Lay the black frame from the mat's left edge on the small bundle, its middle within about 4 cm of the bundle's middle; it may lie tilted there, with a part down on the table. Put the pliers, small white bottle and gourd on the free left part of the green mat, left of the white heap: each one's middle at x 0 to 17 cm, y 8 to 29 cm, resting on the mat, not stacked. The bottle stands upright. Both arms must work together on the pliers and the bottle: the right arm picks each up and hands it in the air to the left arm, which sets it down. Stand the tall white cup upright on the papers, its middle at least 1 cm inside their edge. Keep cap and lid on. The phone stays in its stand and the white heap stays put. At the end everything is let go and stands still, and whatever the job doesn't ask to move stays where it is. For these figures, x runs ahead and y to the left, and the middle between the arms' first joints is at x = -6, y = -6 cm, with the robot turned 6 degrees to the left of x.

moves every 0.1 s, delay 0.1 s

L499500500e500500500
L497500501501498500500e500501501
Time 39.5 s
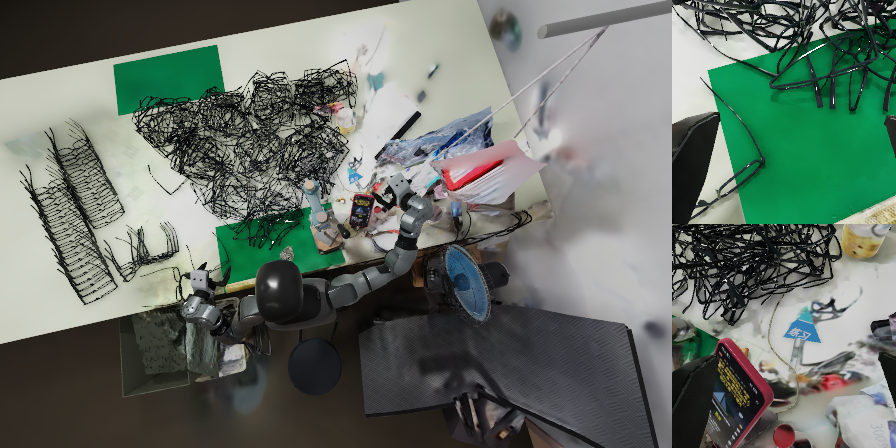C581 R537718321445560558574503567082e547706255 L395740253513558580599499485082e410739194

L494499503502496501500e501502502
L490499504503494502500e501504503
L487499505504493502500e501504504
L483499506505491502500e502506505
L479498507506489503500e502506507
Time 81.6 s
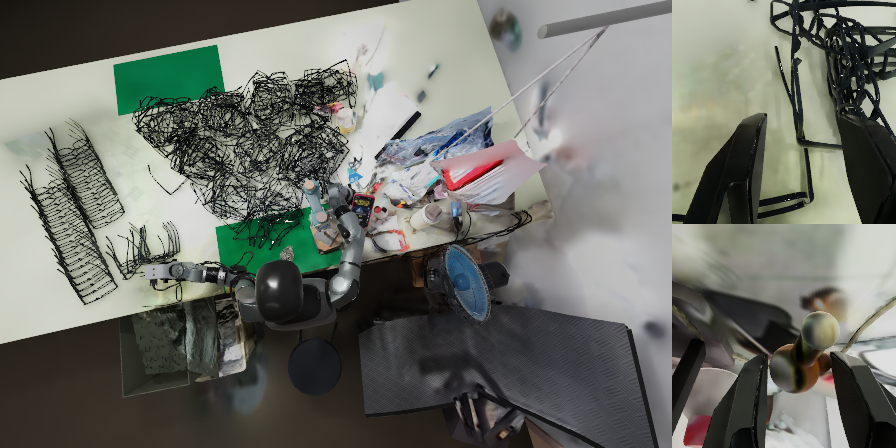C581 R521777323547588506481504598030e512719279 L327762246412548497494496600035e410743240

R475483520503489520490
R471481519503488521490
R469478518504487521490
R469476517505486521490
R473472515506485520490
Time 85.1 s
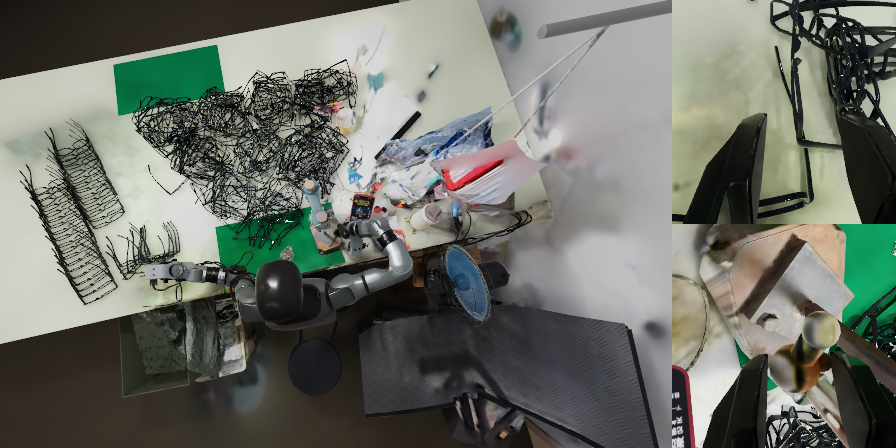C581 R500758284449586500416450480030e547698254 L327762246412548497494496600035e410743240

R497503488497496501490
R496503488497496501490
R496503489498497501490
R496502489498497502490
R497502491498498502490
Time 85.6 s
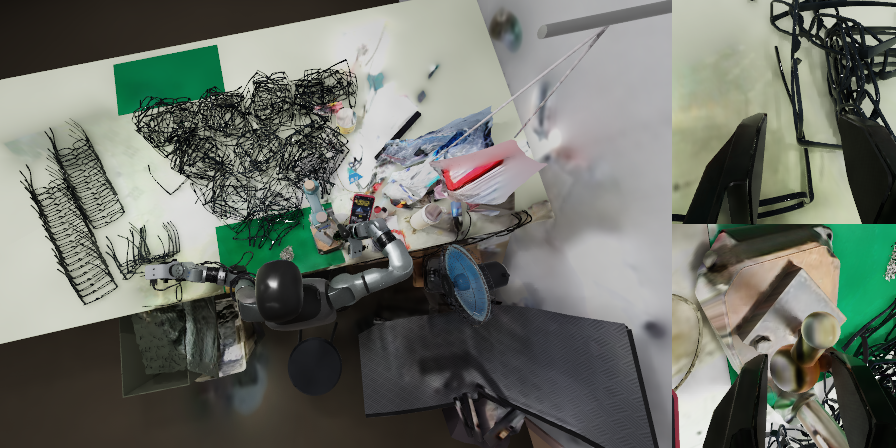C581 R499759280449586495417450475030e547698254 L327762246412548497494496600035e410743240

R498501496
R499500496
R499500497
R499500497
R499500497
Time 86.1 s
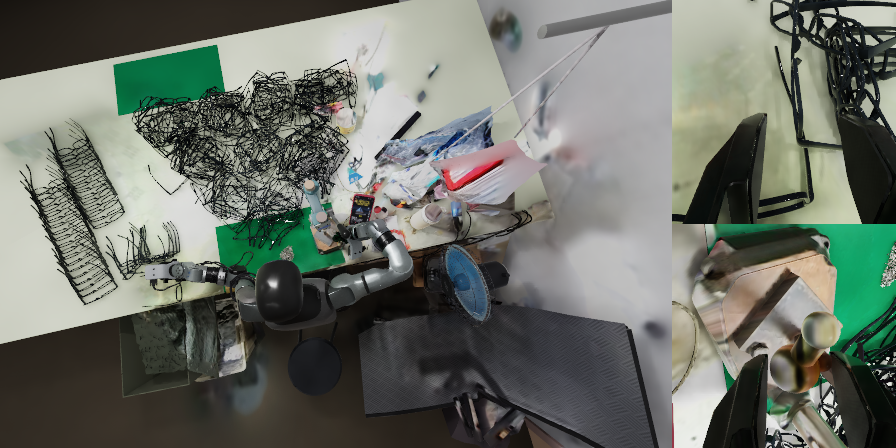C581 R499759279449586494418449474030e547698254 L327762246412548497494496600035e410743240

R499500497
R498499498
R498499499
hold
hold
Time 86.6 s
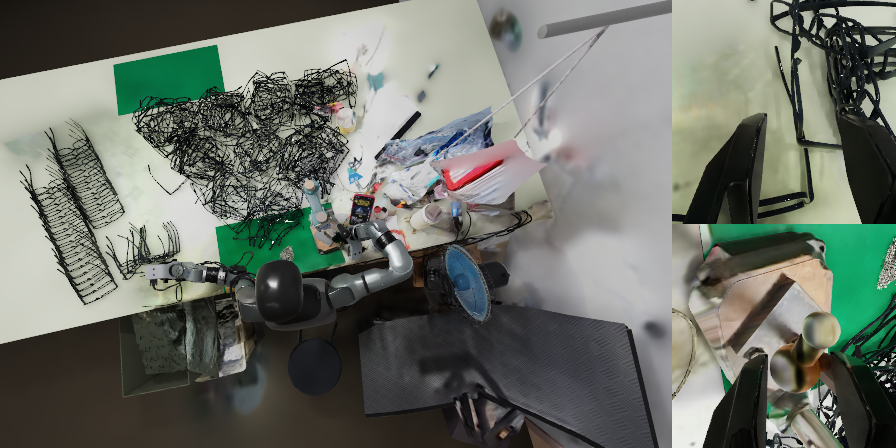C581 R499759279448585493418448475030e547698254 L327762246412548497494496600035e410743240

R496505486497494499490
R492511472494488498490
R491512470494487498490
R492514468494485495490
R491515466493484494490
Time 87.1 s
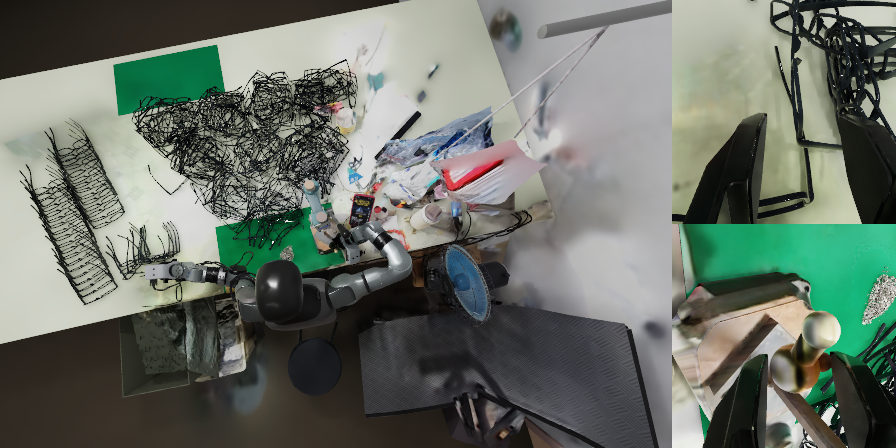C581 R496762271450585483421447469030e547701256 L327762246412548497494496600035e410743240

R492513470494486495490
R491513470493487496490
R488515468493485496490
R487513470493486496490
R487514470495486498490
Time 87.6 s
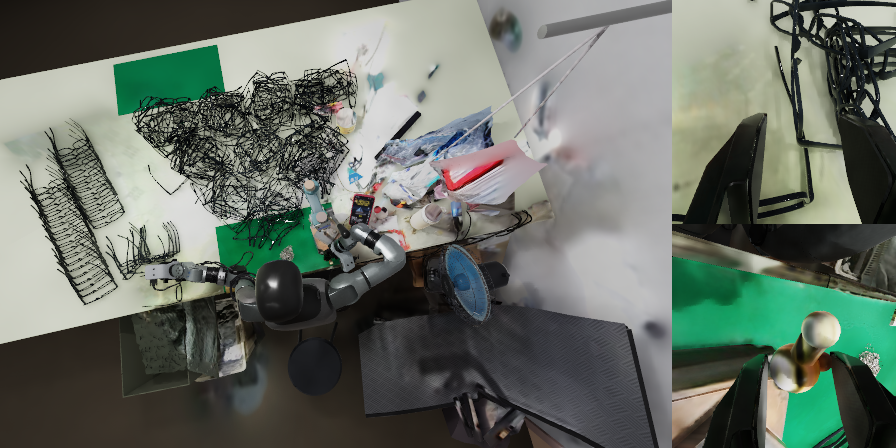C581 R490768259460585466427448456030e543710261 L327762246412548497494496600035e410743240

R484515469496486499490
R480517468497485501490
R477515475503486506490
R474513482507487512490
R472508489510489516490
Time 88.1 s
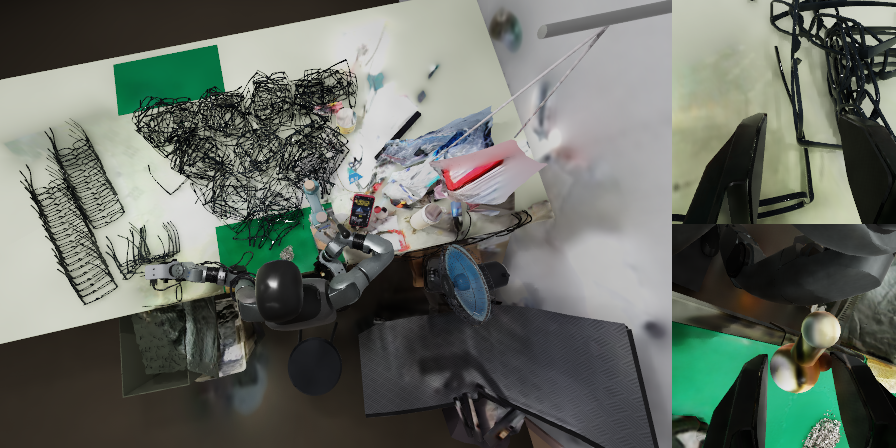C581 R480774247465582455439443444030e537721265 L327762246412548497494496600035e410743240

R471504495512490518490
R472499500513492519490
R471496502513492520490
R470494504514492520490
R469493505514492519490
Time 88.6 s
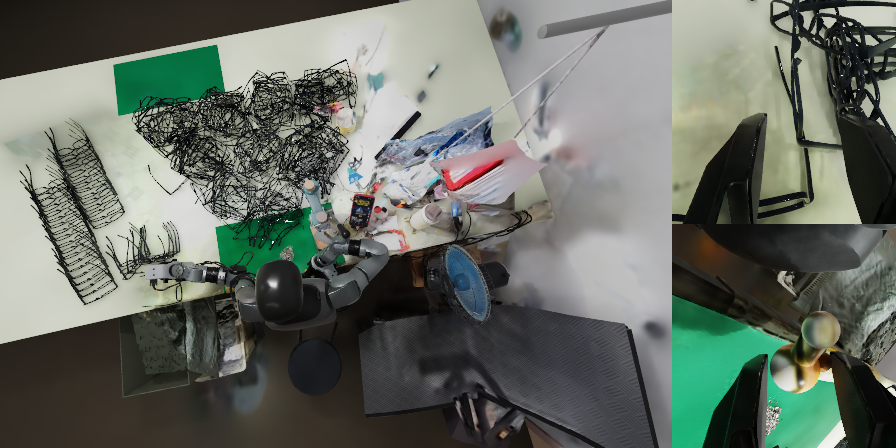C581 R466774245447576464466441427030e533729263 L327762246412548497494496600035e410743240

R467492508515493518490
R464492510516494518490e486515499
R462494512516496514490e479516502
R460498515516499510490
R461501516515501506490
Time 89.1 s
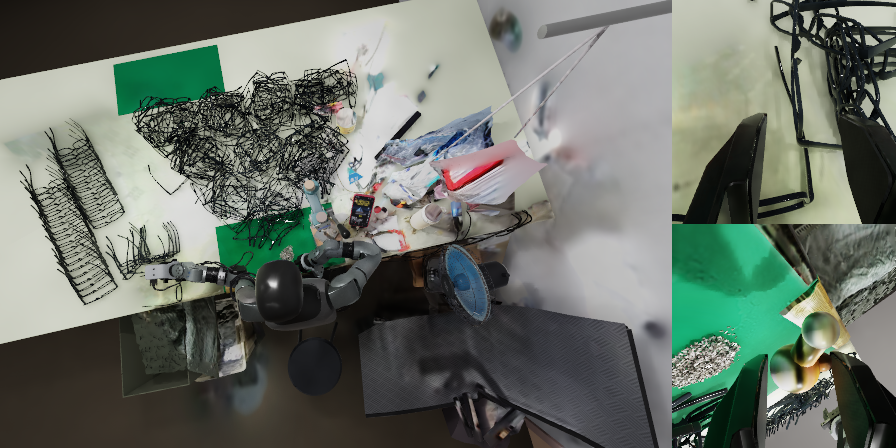C581 R452771249432569474483451415030e527735263 L327762246412548497494496600035e410743240

R476503510510501503490
R476505507510502499490
R469507506511503496490e465501511
R461508506512503495490e454500512
R476508502508502496490
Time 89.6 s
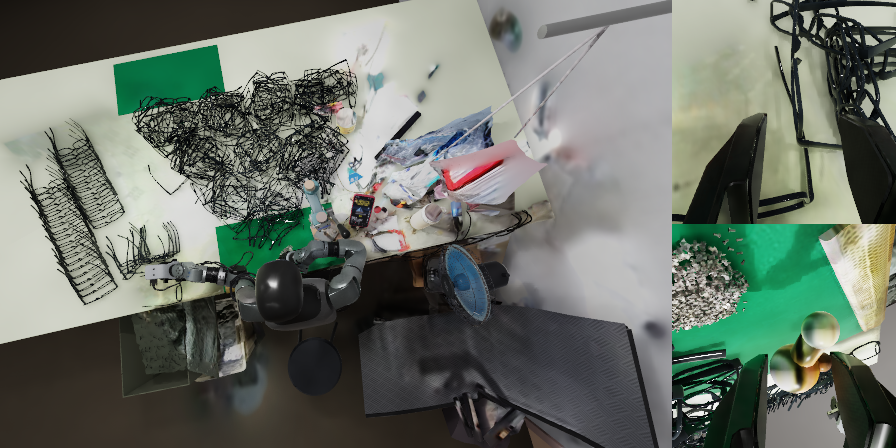C581 R437772255430571489480467408030e514738266 L327762246412548497494496600035e410743240

R480508498508502494490
R479506497511501493490
R477504495511500492490
R486506498509500493490e473492503
R492507501505499495490e483490505
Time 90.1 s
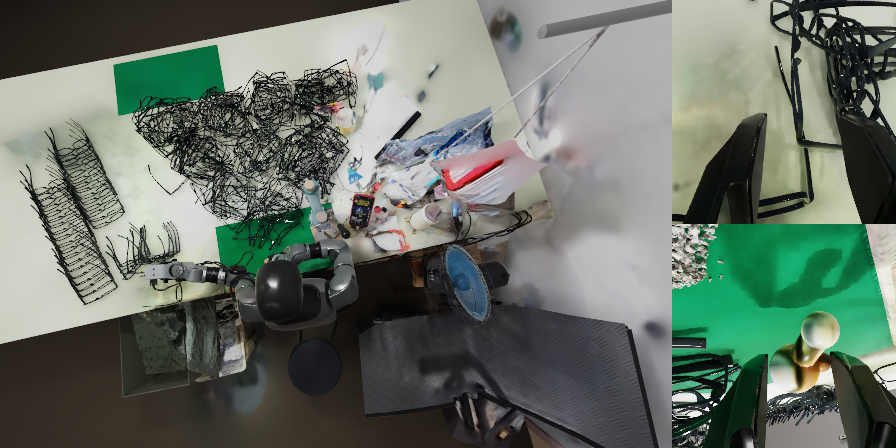C581 R427775255437578501475481405030e500738267 L327762246412548497494496600035e410743240

R494508502502499497490
R494507501
R495504500501498499490
R494502501502498500490
R494503501502497499490
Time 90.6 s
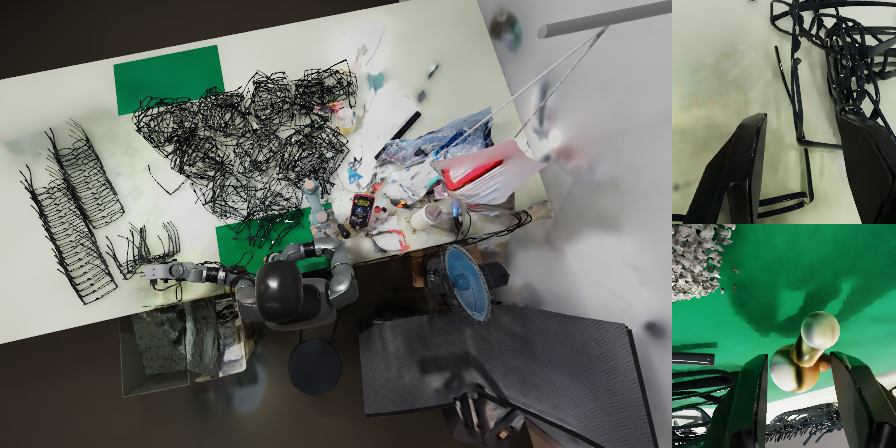C581 R426779257442581503472484405030e496736268 L327762246412548497494496600035e410743240

R494504502502497499490e492492505
R495503502502498500490e493491505
R495502500
R497500497500498500514
R498500497501498499514
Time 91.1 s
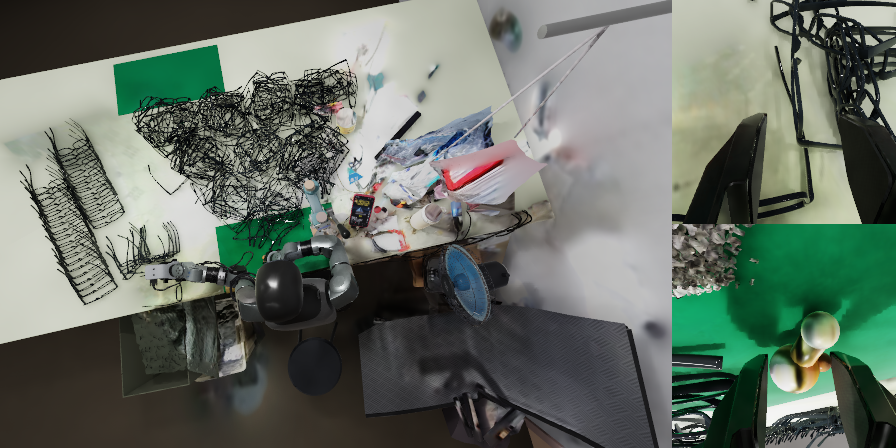C581 R424780259442582504473485405031e494734270 L327762246412548497494496600035e410743240

R499500497502498499512
R497498497
R497498497
R498498498
R498498498
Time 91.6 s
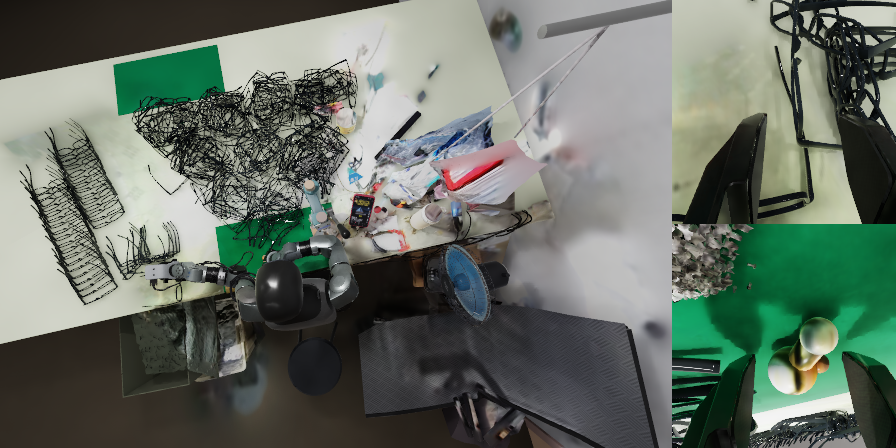C581 R424781259443582504473486405043e493733270 L327762246412548497494496600035e410743240

R499499499
hold
hold
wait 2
R514496497498500502500
R528492493497501504500
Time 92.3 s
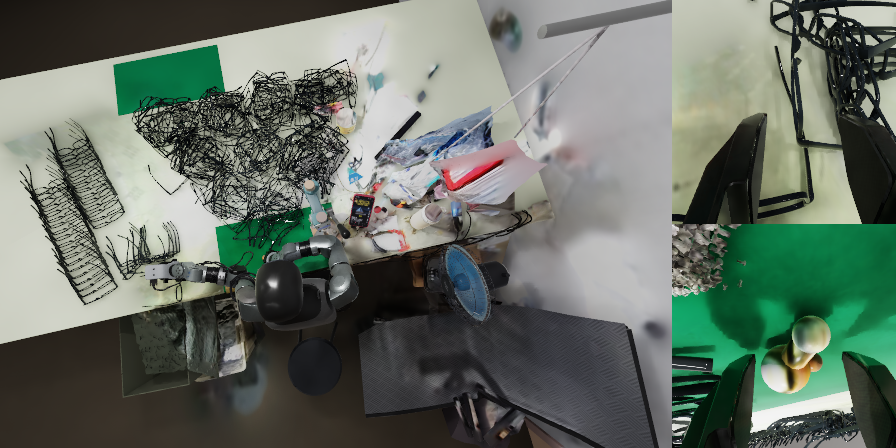C581 R424780258443582503474486404043e494734270 L327762246412548497494496600035e410743240

R536488487495501506500
R520488482488502506500
R507491482482504505500
R499494485477507504500
R500495489476508504500
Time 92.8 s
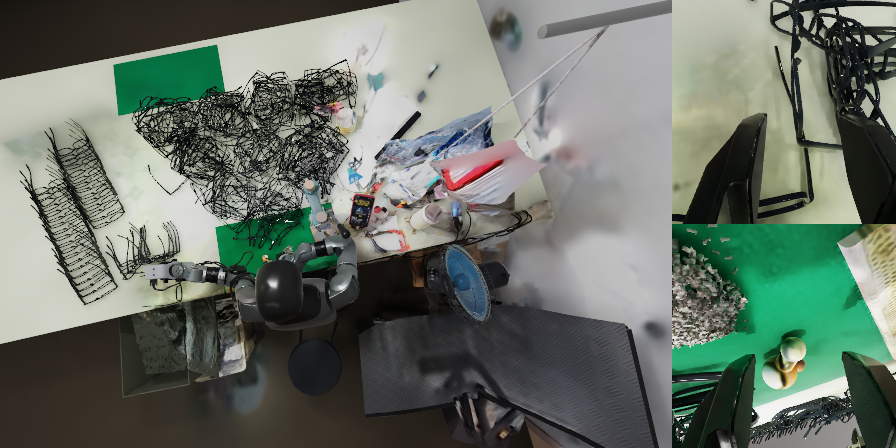C581 R434777254438578496472472408043e506736270 L327762246412548497494496600035e410743240

R499494492476509504500
R499493493477510504500
R498492494477510505500
R498491494477510505500
R497490496477510505500
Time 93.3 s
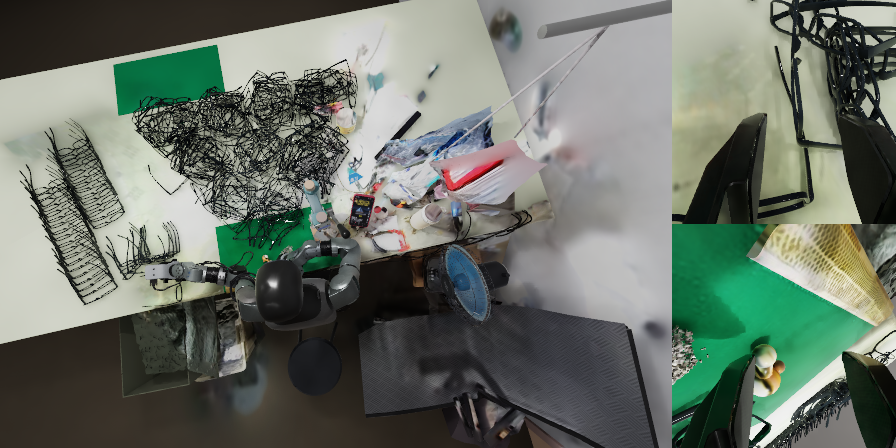C581 R434775250432570479464443426043e511738267 L327762246412548497494496600035e410743240

R498491497477510505500
R498491498476510504500
R498492498476511504500
R497492498476511503500
R497492498476511503500e505503495
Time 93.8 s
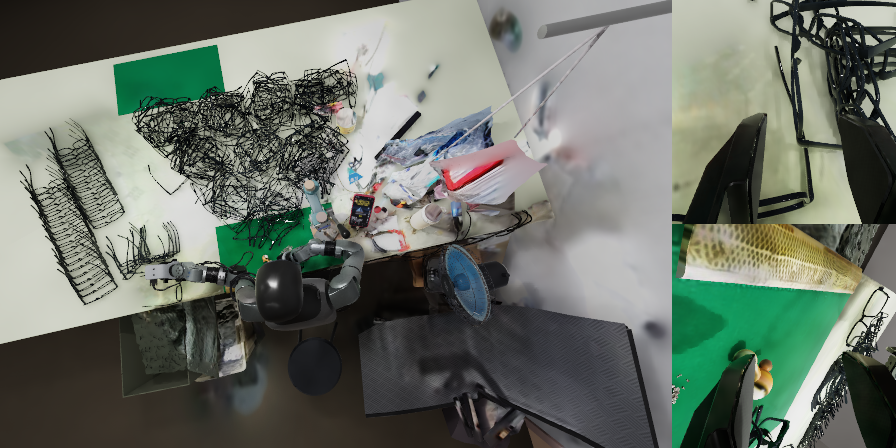C581 R433772249424557469459421454043e514740264 L327762246412548497494496600035e410743240

R498493500477510502500
R498494498476510502500
R499496497476510500500
R498494499476511500500
R497492501476511501500
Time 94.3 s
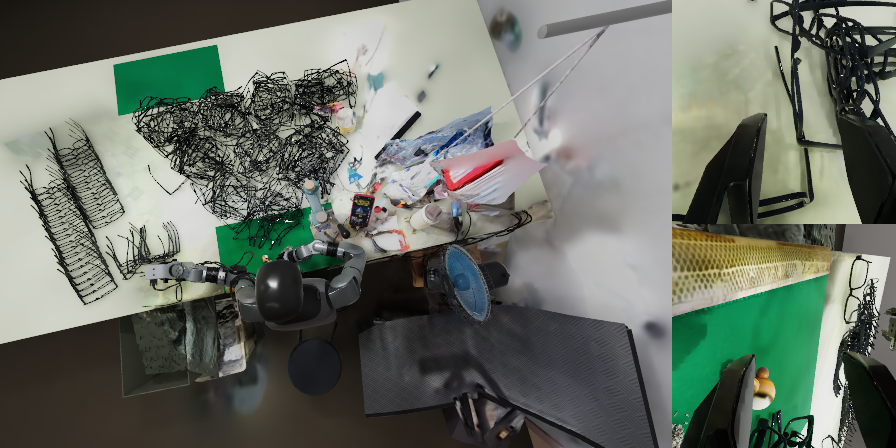C581 R432769249418545465456411488043e516742262 L327762246412548497494496600035e410743240

R498493502476511500500
R499493505476511500500
R500492506476511500500
R501491508476511500500
R502491509476512499500
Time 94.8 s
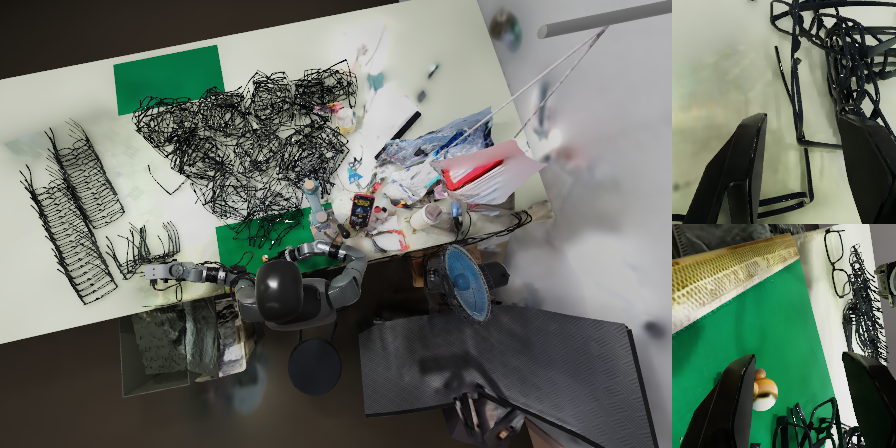C581 R432767251412534466457413524043e517744259 L327762246412548497494496600035e410743240

R503491511476512498500
R505490512477512498500
R506488512477511499500
R507489511477512499500
R507490511477512499500
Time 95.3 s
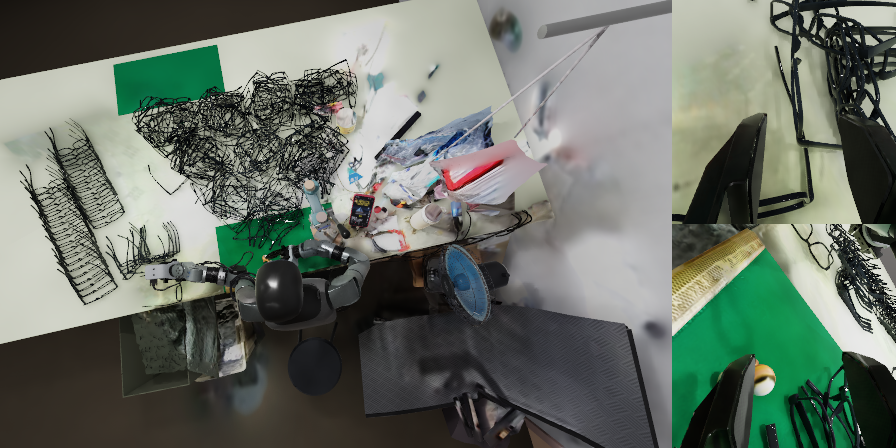C581 R433763257408527472462427557044e520744255 L327762246412548497494496600035e410743240

R507491511477512499500
R508493510478513499500
R509495509478513498500
R510497509479513498500
R511498509479513497500
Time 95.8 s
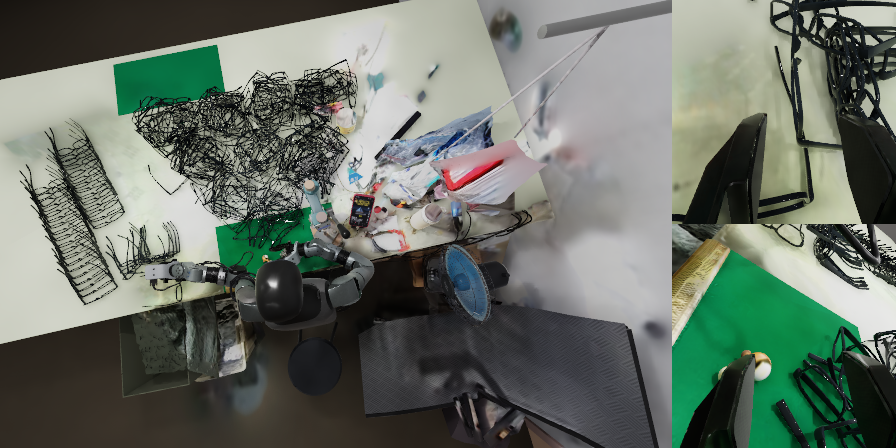C581 R437761262404523483474450583044e524745251 L327762246412548497494496600035e410743240

R514500509480514497500
R514500507482513497500
R511499505486510499500
R509499503490507499500
R509500502492506499500
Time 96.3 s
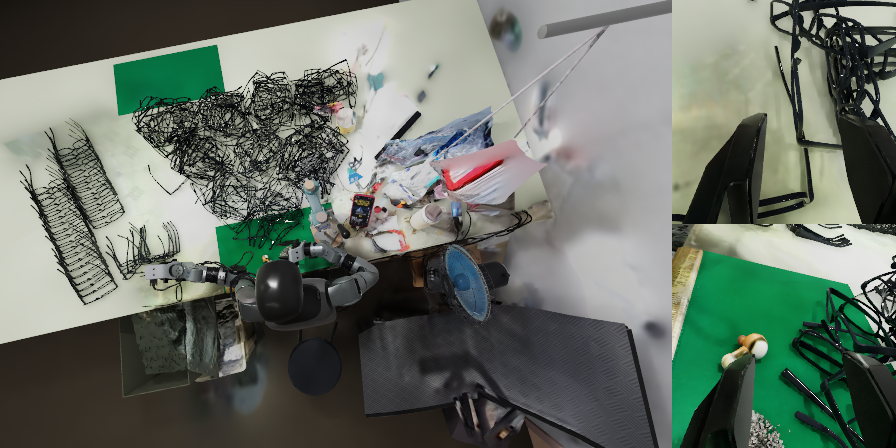C581 R442761266403525496489473596044e529745246 L327762246412548497494496600035e410743240

R509500502492505499500
R508500501492505500500
R508500501492505500500
R508500500492505500500
R506500500494504500500
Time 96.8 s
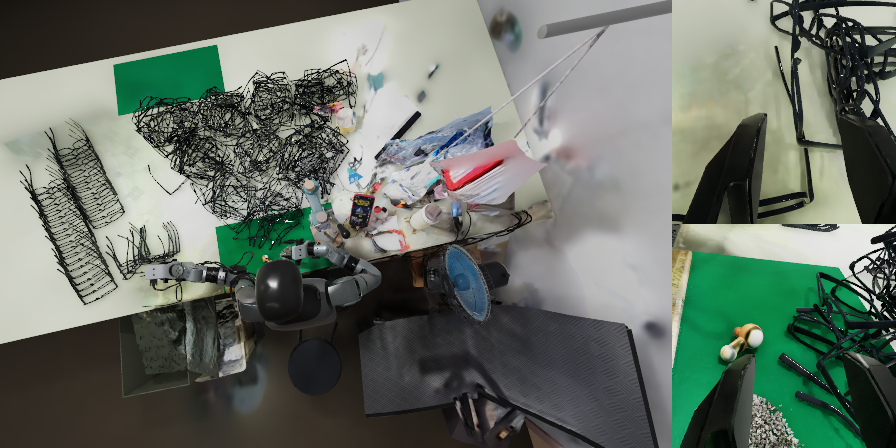C581 R446761268403526500495481598044e530744244 L327762246412548497494496600035e410743240

R503500498496502500500
R501500497
R501501497
R501501497
R501501497
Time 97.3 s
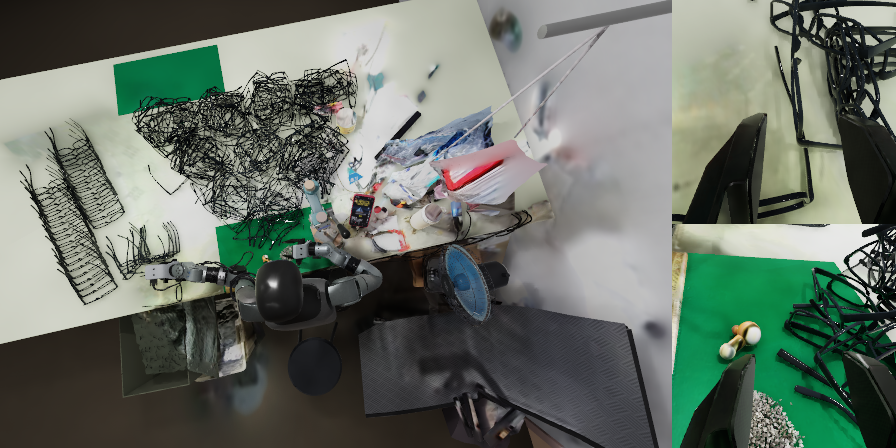C581 R446761268404527502497484599044e531744243 L327762246412548497494496600035e410743240

R501500497
R500500498
hold
hold
R511501502494505499500
R521501506489511497500
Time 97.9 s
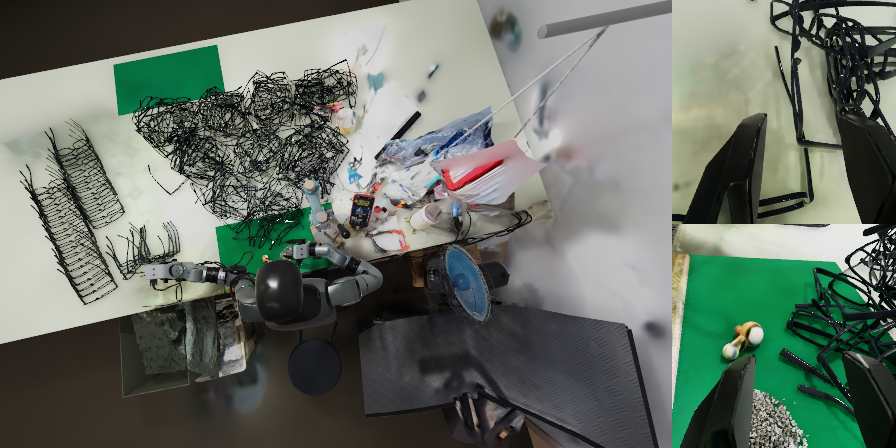C581 R447761268404526502498486599044e532743242 L327762246412548497494496600035e410743240

R529500508486516496500
R530499508486518496500
R531500506487519497500
R531499505488519497500
R531499504488519498500
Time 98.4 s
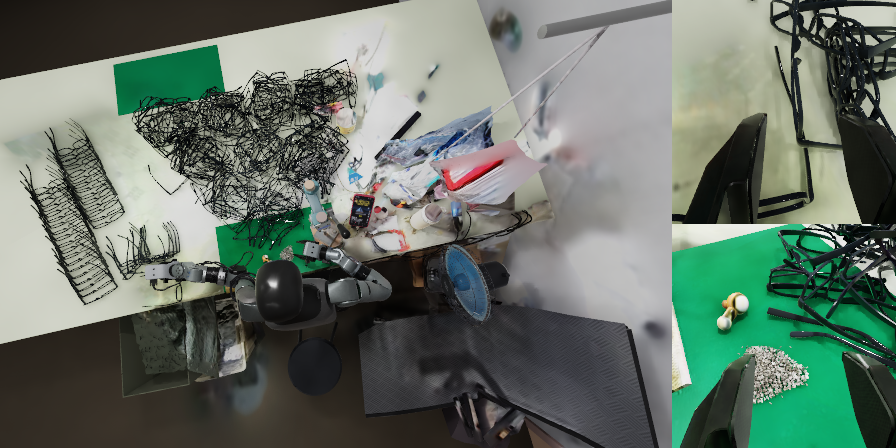C581 R460763269408534519523507597044e539739233 L327762246412548497494496600035e410743240

R531498504489519498500
R531498504489519500500
R532498504489519501500
R532498506491520502500
R532497509492521503500
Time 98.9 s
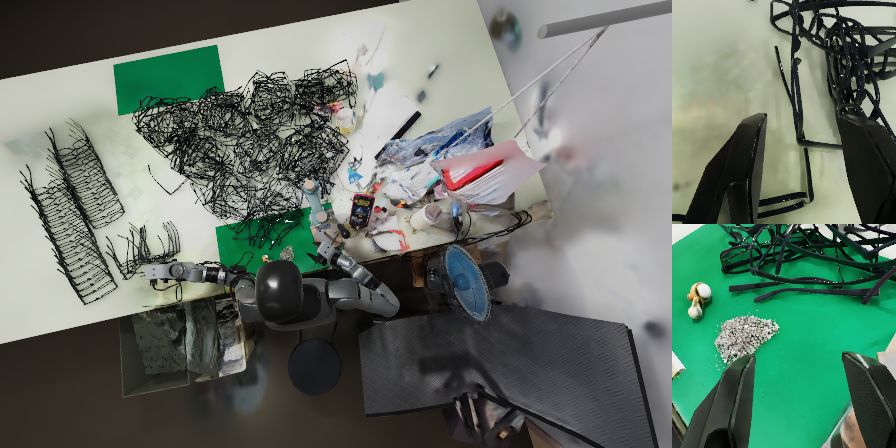C581 R474764270417541538551524583044e544731220 L327762246412548497494496600035e410743240

R533498511494521502500
R534499512494522502500
R534501513495522500500
R534502514495522499500
R533505514495522498500
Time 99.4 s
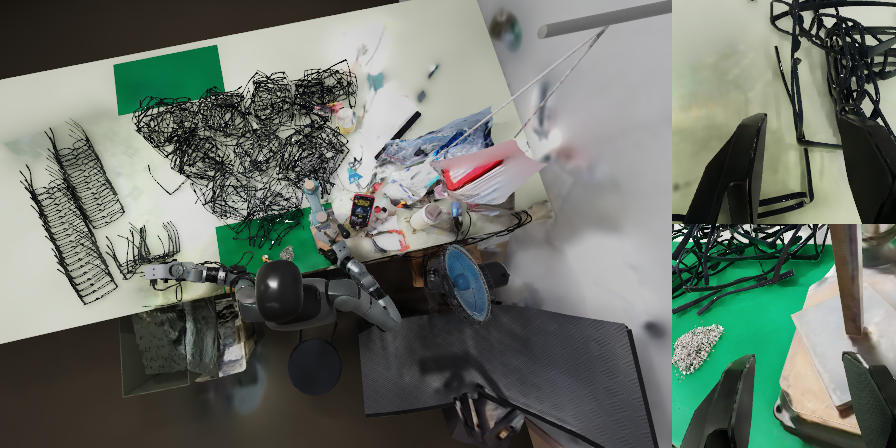C581 R489764274433544559574534559044e543725211 L327762246412548497494496600035e410743240

R532506514495523497500
R531509513494523496500e498498496
R530510511494522496500e499499498
R529511509494522496500
R530511509494523496500
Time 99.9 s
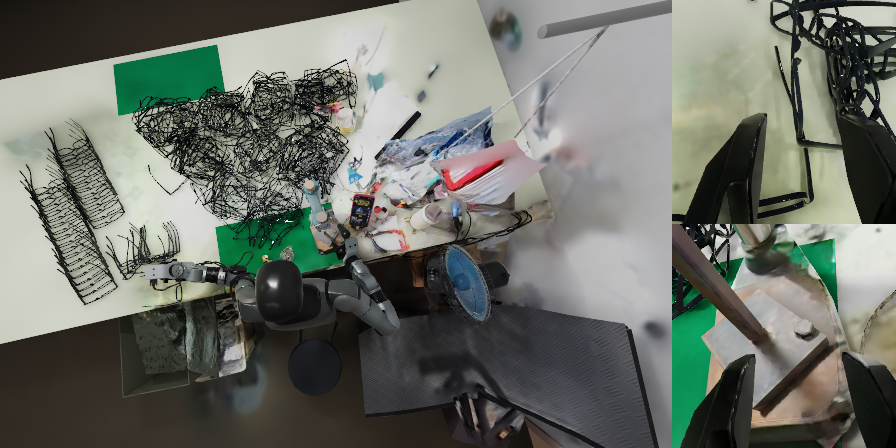C581 R501766280458551575590534528044e542725208 L327762246412548497494496600035e410743240

R531511507493523495500
R531510506493522495500
R531508503494522495500
R532505502495522495500
R534504499495522495500
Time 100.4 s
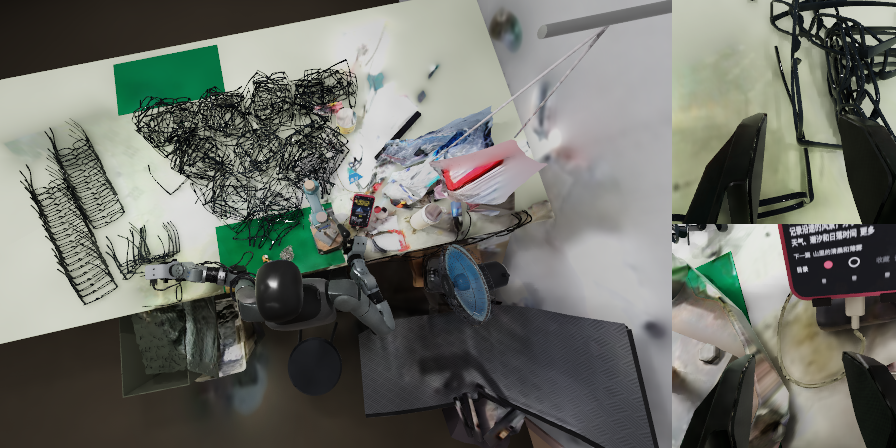C581 R514770283488559580595529492044e539728207 L327762246412548497494496600035e410743240

R535502499495522495500
R535502497495522495500
R535501497496522495500
R534502496496523495500
R534502497496523495500
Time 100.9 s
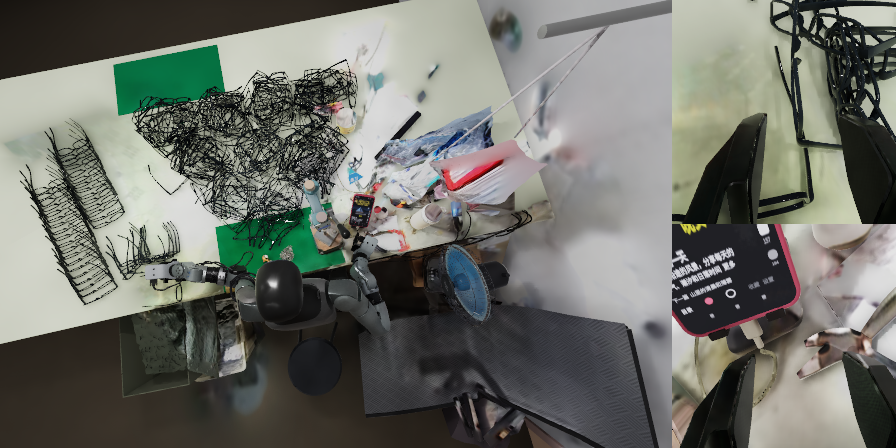C581 R528770283518564575588522459044e536731206 L327762246412548497494496600035e410743240

R524502497497515496500e502503506
R523502498496515496500e503504509
R522502498496516496500
R518504498496514497500
R518503497496514496500
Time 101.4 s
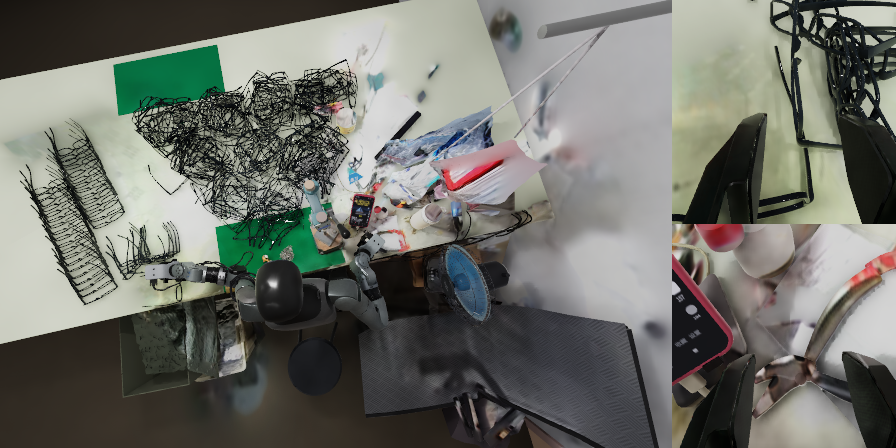C581 R537771283539566565576517437044e535735210 L327762246412548497494496600035e410743240

R517502499496515496500
R515501500496515497500
R512501498497510497500
R511502498496513498500
R511501500495518498500
